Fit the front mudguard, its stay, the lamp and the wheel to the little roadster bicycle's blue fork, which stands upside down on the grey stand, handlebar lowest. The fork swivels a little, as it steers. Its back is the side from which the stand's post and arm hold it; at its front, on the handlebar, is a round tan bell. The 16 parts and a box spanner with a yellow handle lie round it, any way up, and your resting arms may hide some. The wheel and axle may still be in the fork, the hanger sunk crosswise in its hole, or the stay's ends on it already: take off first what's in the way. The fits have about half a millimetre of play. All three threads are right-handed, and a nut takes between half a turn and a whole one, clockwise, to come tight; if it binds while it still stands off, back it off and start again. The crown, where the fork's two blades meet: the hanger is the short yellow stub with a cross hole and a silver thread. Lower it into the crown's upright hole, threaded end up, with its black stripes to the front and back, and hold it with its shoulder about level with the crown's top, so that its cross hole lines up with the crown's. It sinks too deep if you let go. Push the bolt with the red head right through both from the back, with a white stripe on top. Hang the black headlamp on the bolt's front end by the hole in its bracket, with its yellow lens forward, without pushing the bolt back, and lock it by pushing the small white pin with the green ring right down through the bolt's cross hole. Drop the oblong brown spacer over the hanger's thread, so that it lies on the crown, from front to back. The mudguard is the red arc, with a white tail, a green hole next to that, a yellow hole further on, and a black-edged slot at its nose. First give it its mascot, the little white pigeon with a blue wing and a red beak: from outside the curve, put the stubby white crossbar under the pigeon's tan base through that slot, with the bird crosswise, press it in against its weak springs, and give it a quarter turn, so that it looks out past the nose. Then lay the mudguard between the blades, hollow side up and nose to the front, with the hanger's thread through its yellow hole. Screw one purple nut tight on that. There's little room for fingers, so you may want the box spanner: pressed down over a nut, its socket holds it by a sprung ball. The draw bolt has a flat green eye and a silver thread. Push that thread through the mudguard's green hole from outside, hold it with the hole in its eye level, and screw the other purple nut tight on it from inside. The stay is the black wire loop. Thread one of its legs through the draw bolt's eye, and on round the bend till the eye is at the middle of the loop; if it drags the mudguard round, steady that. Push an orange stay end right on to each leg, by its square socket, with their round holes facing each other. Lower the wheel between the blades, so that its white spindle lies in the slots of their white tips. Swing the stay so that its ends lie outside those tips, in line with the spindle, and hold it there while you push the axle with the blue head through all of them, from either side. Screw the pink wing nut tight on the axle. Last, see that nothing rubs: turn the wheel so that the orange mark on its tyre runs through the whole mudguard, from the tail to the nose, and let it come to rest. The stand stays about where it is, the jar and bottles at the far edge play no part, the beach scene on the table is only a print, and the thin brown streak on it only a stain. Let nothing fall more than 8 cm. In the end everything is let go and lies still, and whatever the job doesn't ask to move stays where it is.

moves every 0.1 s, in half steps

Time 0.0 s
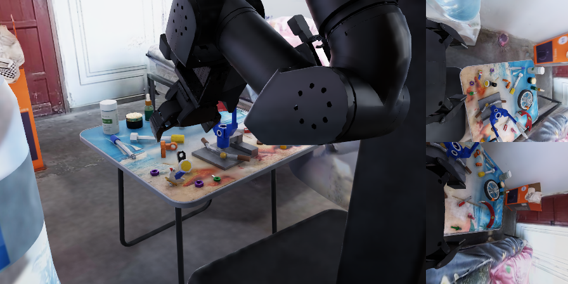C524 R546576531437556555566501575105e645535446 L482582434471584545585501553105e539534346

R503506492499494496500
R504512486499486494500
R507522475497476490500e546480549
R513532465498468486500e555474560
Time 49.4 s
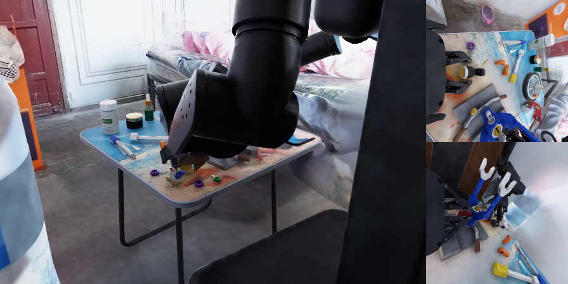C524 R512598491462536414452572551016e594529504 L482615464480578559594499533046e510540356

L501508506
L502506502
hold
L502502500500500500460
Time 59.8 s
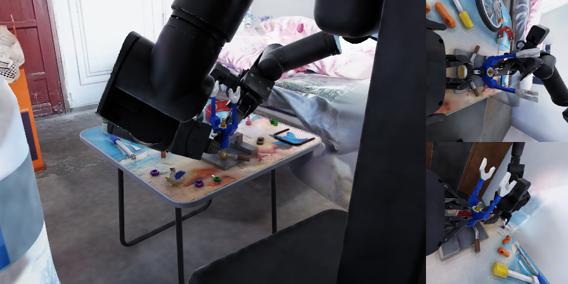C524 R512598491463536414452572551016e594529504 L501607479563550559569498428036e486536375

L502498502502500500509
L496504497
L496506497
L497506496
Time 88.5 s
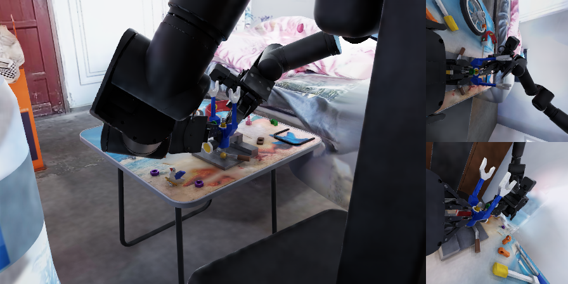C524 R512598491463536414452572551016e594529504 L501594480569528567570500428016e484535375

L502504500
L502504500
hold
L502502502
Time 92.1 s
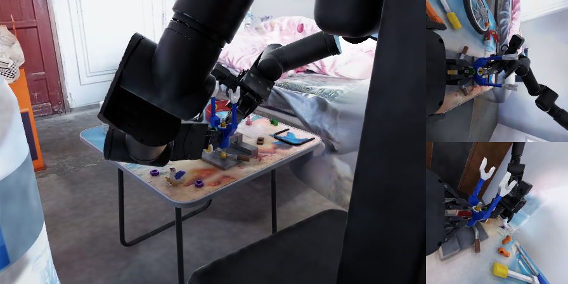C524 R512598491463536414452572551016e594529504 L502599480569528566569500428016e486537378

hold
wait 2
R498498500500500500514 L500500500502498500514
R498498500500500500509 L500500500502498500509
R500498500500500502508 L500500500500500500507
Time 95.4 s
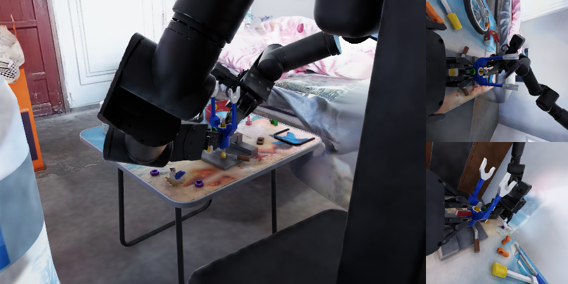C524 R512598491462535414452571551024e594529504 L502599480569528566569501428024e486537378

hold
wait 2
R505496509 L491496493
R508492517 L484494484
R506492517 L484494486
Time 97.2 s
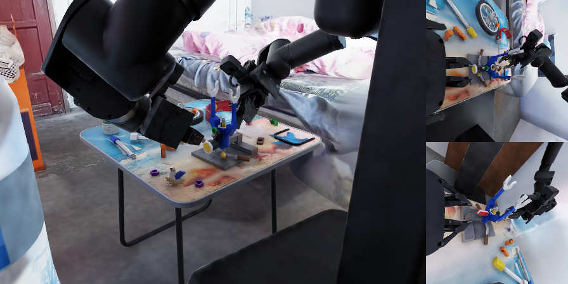C524 R522599502472546416432553551033e596526508 L491596467562559552561505421024e473524364

R516510516515484512500 L491498479487510522500
R514508514513488510500 L490494485489508519500
R514508514513488510500 L492496485489508519500
R518508517516484514500 L489504478485510524500
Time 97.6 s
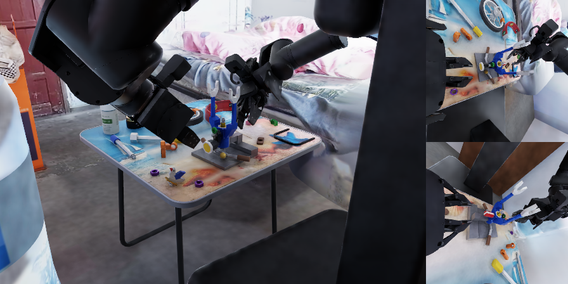C524 R525601505477552418423542548033e596526509 L488596463555572543556506418024e470519362

R516508514513486510500 L490500483489508519500
R516508516513488510500 L492500485489508519500
R516510516515484512500 L487508478485510524500
R514510514513488510500 L490504485489508519500
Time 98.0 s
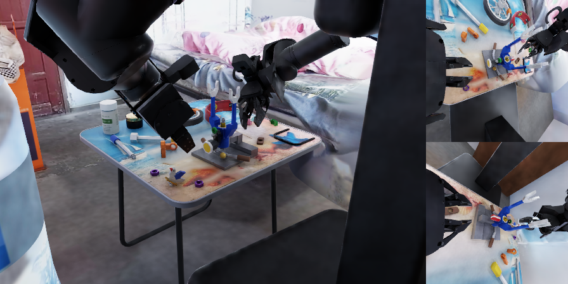C524 R529603508481558421416531543033e596525510 L485597459545583533551507414024e468517361

R512508514513488510500e501490510 L490508485490508517500
R514508514515486512500 L489512480487508520500
R518510517515486510500 L490510483487508520500
R514508516513488510500 L492510485490508517500
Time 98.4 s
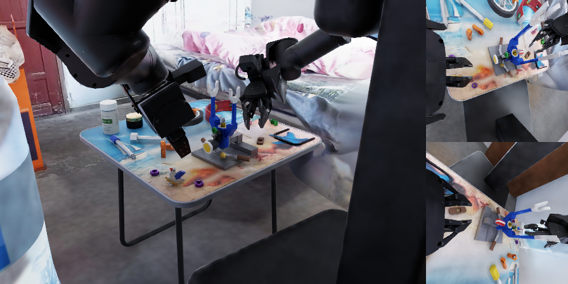C524 R532605510483563424410522538033e596524511 L483599455536590525546506411024e467516362

R510506513511490510500 L492510487490506515500
R509506511509492507500 L494510487492506513500
R509506511509492507500 L495508489492506513500
R507504509507494505500 L495508491493504509500
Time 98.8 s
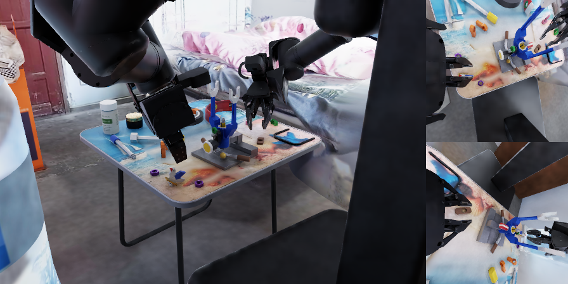C524 R535607512484567428407514533033e595523511 L481602452527595517542504409024e467516363

R505502509505494505500 L499506494495504507500
R505502507505494505500 L495506493495504509500
R503502506507494505500 L497506494495504509500
R503502506507494505500 L497506494495504507500
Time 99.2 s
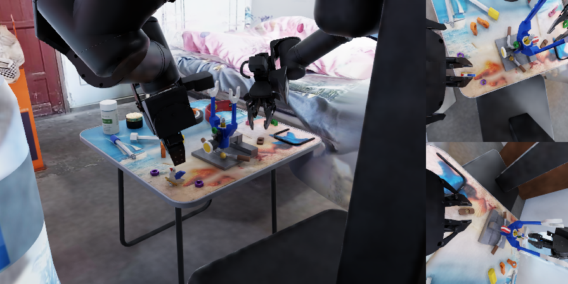C524 R536607513485569430405510530033e595523512 L480603451521597513540504408024e467517364

R503502506505496505500 L497506494495504507500
R501502506503496504500 L497504496497502508500
R503502506504496503500 L499504496497502506500
R501502504504496503500 L499504496497504506500
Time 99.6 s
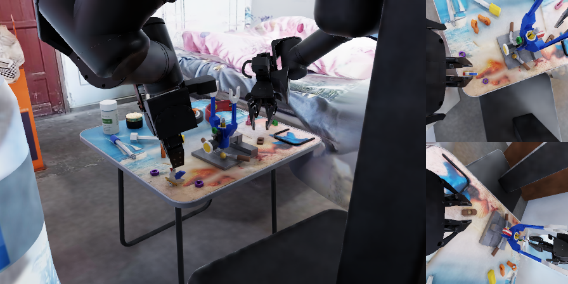C524 R538608514485571431404506527033e595523512 L479604449517598510538503408024e467517365

R499500504503496504500 L497504496497502506500
R499500504504498503500 L497504496496502503500
R499502504506496503500 L499504496495502505500
R501502504505496505500 L495504495497502506500
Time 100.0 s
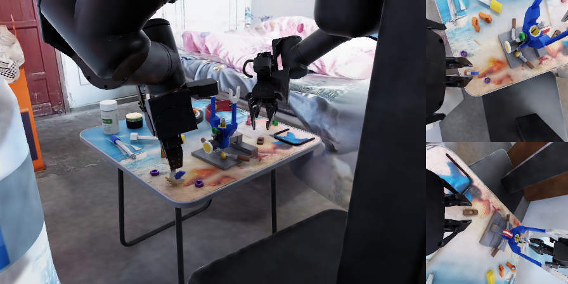C524 R538608515486573433403503525033e595522512 L478605448513599507537502407024e467517366

R503502504503496504500 L497504494497504506500
R503502506504496503500 L495504495495504505500
R501502504504496503500 L497504496495502505500
L496504497497502506500
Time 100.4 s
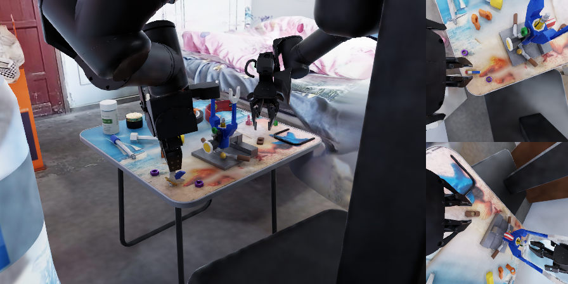C524 R539609516486574434402501522033e595522512 L477606447510599505535501407024e467518367

hold
R496500501
R496500501
hold
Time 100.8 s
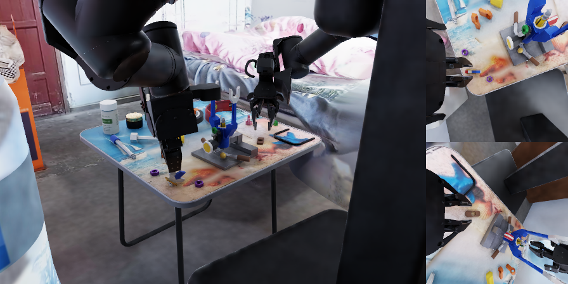C524 R539609516486574434402501522033e594522512 L477606447509600504535501406024e467518367

hold
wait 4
R499502496 L500508500
R497506492 L500514500
R499510490 L500516498
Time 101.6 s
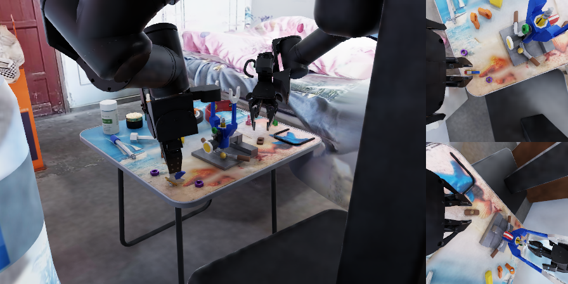C524 R538609515485574435402500522033e594522512 L477607448509600504535501406024e467518367

R501510490500500500500 L501516496
R501508490 L503516496
R501508492 L501514496
R503508492 L500512498
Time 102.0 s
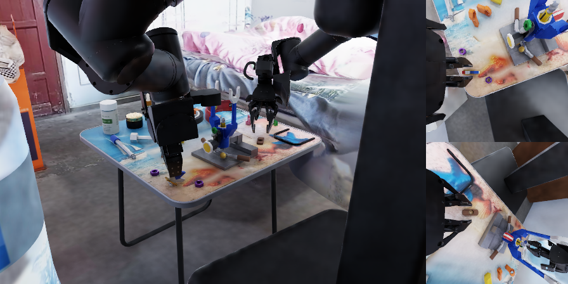C524 R538611514485574435402500522033e593523512 L477609448509600504535501406024e468519368

R501508492 L500512498
R503508492 L502512498
R503510492 L503510496
R501508492 L503510496
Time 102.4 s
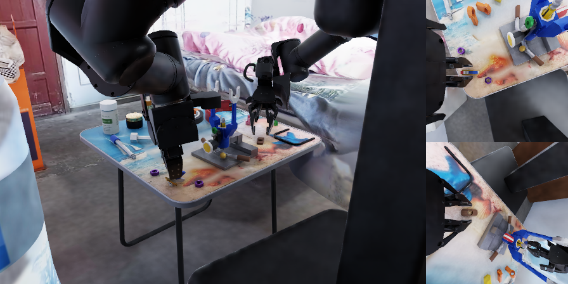C524 R538612513485574435402500522033e593523511 L478611448509600504535501406024e468520368

R501508492 L502512498
R501508492 L500512498
R501508492 L501510496
R503506494 L501508496
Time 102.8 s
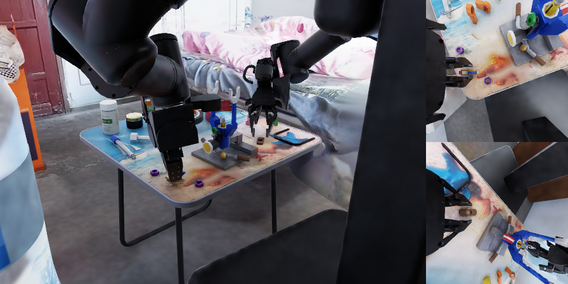C524 R537613512485574435402500522033e592524510 L477612448508600504535501406024e468520369

R503506494 L502508498
R501508494 L502510498
R501508492 L502510498
R501506494 L501510496
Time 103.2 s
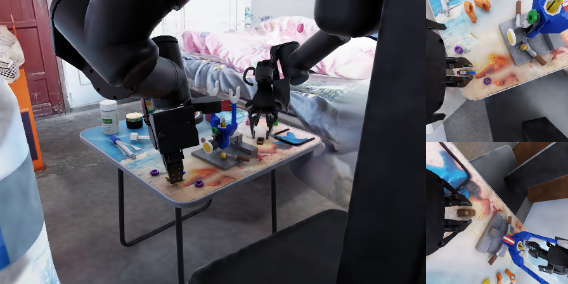C524 R538614511485574435402500522033e590524509 L478614448509600504535501406024e469521369

L501508496
L501506496
L502504498500500500476
L502502498500500500476
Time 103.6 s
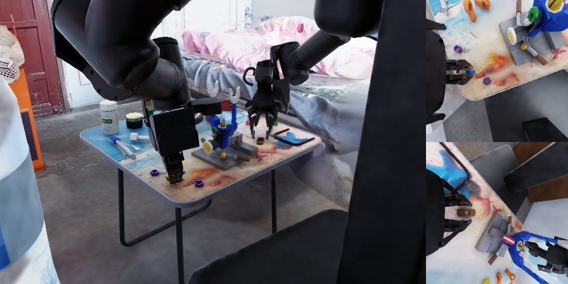C524 R537614511485574435402500522033e590524509 L478614448508600504535501406015e469521369

L500502498500500500485
L500502498500500500486
L500500498500500500486
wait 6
R500502500
hold
